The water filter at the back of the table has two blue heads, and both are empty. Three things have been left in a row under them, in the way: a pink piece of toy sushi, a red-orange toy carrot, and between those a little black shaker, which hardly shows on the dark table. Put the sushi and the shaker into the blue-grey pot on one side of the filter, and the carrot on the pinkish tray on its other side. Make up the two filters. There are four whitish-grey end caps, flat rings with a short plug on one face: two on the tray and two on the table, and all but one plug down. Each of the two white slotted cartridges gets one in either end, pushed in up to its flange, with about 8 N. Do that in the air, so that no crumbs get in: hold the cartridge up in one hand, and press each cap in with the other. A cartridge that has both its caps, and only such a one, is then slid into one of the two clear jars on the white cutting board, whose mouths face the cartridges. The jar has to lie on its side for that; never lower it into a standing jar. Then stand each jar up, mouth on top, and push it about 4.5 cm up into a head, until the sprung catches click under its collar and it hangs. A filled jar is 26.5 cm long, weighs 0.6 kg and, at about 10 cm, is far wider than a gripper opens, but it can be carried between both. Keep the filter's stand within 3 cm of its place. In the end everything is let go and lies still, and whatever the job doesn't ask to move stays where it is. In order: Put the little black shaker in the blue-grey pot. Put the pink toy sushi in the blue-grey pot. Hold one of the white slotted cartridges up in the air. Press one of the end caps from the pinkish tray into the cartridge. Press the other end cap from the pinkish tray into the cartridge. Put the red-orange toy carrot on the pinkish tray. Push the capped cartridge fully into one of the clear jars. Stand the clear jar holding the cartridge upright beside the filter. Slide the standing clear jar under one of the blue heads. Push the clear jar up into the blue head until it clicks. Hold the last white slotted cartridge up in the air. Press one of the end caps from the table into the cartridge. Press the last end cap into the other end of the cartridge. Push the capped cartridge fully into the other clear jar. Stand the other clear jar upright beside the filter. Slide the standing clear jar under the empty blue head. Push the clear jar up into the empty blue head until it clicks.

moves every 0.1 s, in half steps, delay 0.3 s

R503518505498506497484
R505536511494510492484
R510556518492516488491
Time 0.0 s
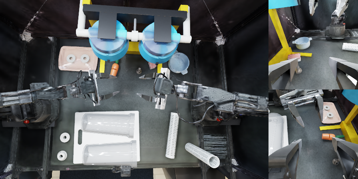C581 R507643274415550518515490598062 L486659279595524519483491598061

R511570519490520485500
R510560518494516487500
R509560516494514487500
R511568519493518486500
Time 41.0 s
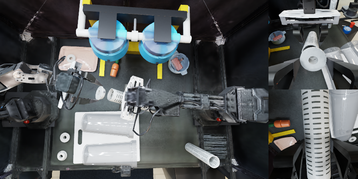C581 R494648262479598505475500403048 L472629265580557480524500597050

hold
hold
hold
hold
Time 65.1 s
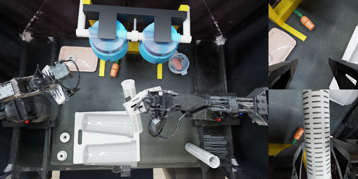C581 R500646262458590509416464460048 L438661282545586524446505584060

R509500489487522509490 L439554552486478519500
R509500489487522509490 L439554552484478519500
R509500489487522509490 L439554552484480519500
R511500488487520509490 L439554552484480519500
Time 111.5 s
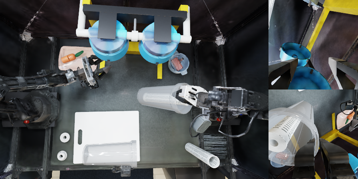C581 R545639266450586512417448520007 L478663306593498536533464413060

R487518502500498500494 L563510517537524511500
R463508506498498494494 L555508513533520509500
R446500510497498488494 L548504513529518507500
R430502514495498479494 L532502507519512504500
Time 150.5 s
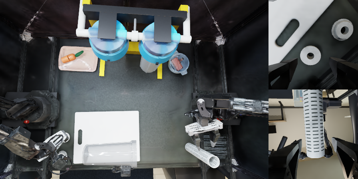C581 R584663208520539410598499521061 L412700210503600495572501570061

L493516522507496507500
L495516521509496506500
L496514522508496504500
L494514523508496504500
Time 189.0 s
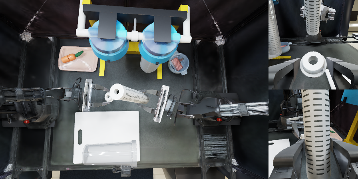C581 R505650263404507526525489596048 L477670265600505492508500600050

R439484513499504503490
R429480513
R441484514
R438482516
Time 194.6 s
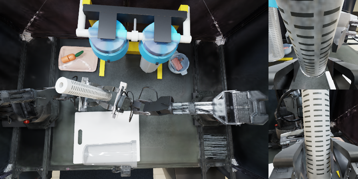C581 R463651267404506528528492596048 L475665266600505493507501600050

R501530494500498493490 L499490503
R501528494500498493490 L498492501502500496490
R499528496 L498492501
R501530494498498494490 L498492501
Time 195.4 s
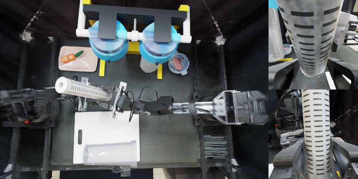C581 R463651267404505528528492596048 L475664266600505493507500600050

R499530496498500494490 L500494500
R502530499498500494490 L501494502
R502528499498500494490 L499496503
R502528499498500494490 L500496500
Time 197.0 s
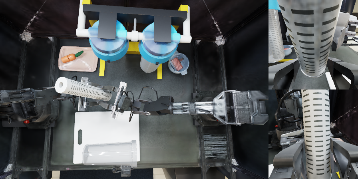C581 R463650267404505528528492596048 L474664266600503493507500600052

R497484499502500503490 L501524494497500507500
R497480499502500506490 L501526494499502506500
R496480501502500506490 L499540491
R496482498 L496554491
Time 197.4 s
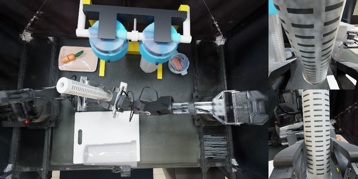C581 R463653267404508528527492596048 L474662267600501495505500600060

R507480495 L488552493
R517478493 L479540498
R541474486 L473528504491500504500
R557466478 L473520506485500506500
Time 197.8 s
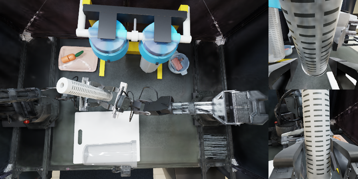C581 R463654267404508528527491596048 L474668266600501493507499600060

R568472465501498502490 L476512507475502505500
R572478456501496497490 L480506509467502505500
R554484463499496496490 L486502507475502503500
R552492459497496492490 L489498505478502503500
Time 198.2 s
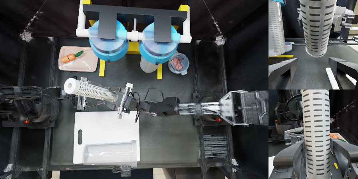C581 R472653265405509529528491596048 L471671268600502494506507600060

R556502454497496488490 L488500503475502503500
R562506445495494486490 L487500506473502504500
R564510441495494486490 L486500507473502504500
R565510443494494485490 L488498508473504504500
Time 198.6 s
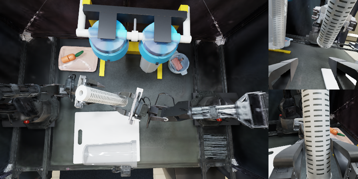C581 R483653259405515527526490596048 L469670270600502493507524597060

R565512443496494483490 L488496508473502504500
R544506458497496488490 L495496506482502502500
R544508458495496489490 L495498506484502501500
R552514455495496486490 L494498509479502502500
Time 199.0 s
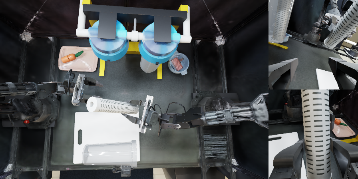C581 R495656250407526524522490597048 L467669272600502492507541591060

R562516445496494483490 L493496512475502503500
R543512456497496488490 L496496508484502501500
R545514459495496486490 L495496506485502503500
R551516458496496483490 L493494507479502502500
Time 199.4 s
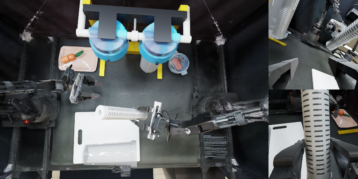C581 R504658243409535521519490598048 L465669274600502491507553584060

R562518445495494482490 L491494511475502503500
R545514457497496488490 L494496509484502501500
R545516459497496488490 L496496508484502501500
R551518458499496484490 L496494508481502504500
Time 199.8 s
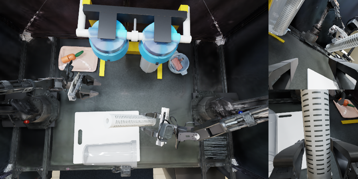C581 R513661236412544518516491598048 L464668275599501490507564576060

R562520445498494482490 L493494512478502503500
R547516458498494487490 L494496509487502502500
R546516461498494487490 L494496509484502501500
R551518458499496484490 L494494509479502502500
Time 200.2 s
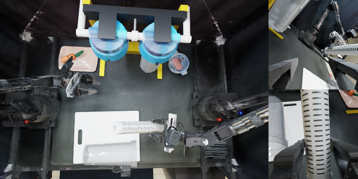C581 R522664229416552516514492599048 L463667277599501489506574567060

R562522445498494479490 L493496512476502504500
R545516457500494486490 L496496508485502503500
R543512456498494487490 L494496509484502501500
R549512452497494485490 L494494509479502502500
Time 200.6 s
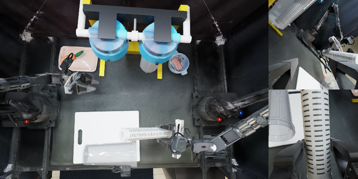C581 R532667222422561513511493599048 L462666279599501488506582557060

R560512439496490483490 L492494513478502503500
R542506452498492489490 L496496508485502503500
R540506453498494489490 L497496507487502502500
R547508448495494486490 L497496507487502502500
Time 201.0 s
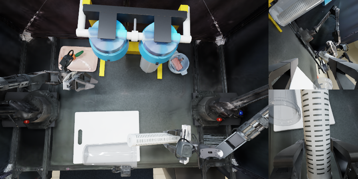C581 R541671216428569510508494600048 L460665280599501487505589546060

R559514438496492483490 L494496509487500502500
R542512452498492487490 L496498505491500501500
R542516452499494484490 L498498504
R545520449498494482490 L501500502498502501500
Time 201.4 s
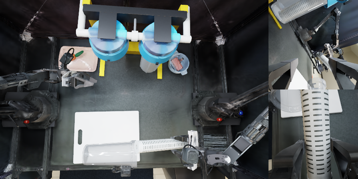C581 R550673209434575506504496600048 L460664282599501487504593537060

R547520448498492482490
R539526451499492477490
R525532459500494471490
R513526469499496477490
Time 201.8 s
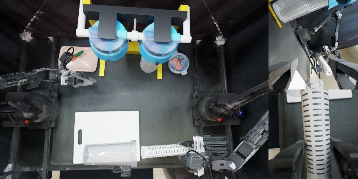C581 R559676202442582502502499600048 L459664282599501487504594535060

R498524479500500478490
R488524486501500480490
R485524489499500481490
R485520489499500484490
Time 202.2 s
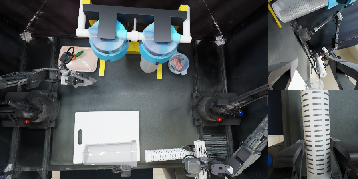C581 R563681198456590501499499600048 L459664282599501486504594535060

R488514489499500488490
R487512487500500490490
R488514489499498488490
R486514490499498488490
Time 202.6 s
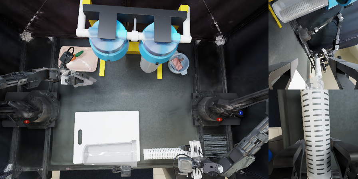C581 R562685198466594501499498600048 L459664282599501486504594535060

R484512491499500491490
R488506489
R490502490
R490500490
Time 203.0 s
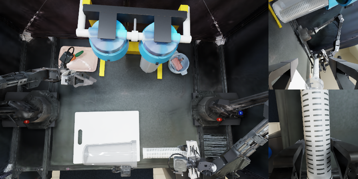C581 R561688198473596501499498600048 L459664282599501486504594535060

R492500491
R492500491
R493500493
R495500496
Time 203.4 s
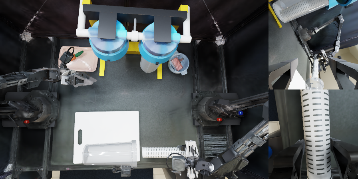C581 R561688197474597501499499600048 L459664282599501486504594535060

hold
hold
hold
hold
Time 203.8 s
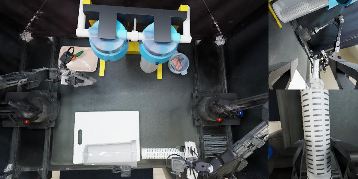C581 R560688196474596501499499600048 L459664282599501486504594535060

R486504500
R473508499
R450514501499502503490
R435518501
R424520499499500506490
R421520498
R421520498499500506490
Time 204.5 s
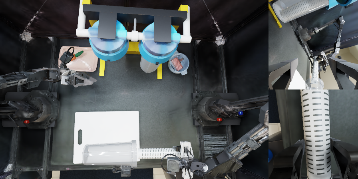C581 R553690196473596501499499600048 L459664282599501486504594535060

R423518497
R422516495499502506490
R422514495
R419514495
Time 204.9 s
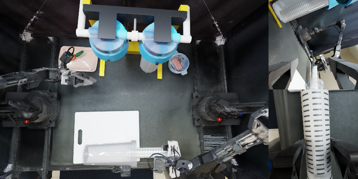C581 R539694196471596501498498600048 L459664282599501486504594535060

R423512494498500504490
R449506496
R458504495
R461504493
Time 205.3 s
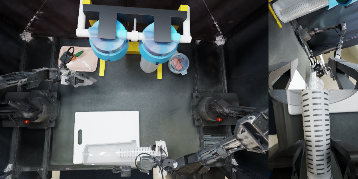C581 R525698196469595502499498600048 L459664282599501486504594535060

R459502494498502504490
R472500498
R478498496
R478498496
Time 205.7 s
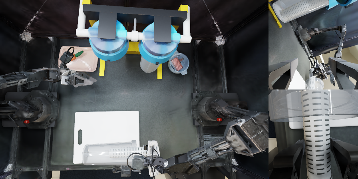C581 R517700196468595502499498600048 L459664282599501486504594535060

R479498498498500504490
R482498498
R486498497
R486498497498500504490
